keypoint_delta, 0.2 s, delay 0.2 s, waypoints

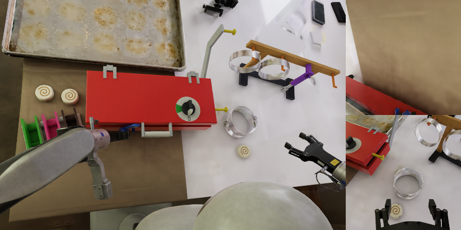R 616 620 167, -39 60 70, 87 -1 49, 69. L 66 780 186, 50 81 30, -84 54 -7, 17. Camera 864, 28 91 32, 96 -29 0

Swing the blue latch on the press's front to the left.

L498500502503497501495502500
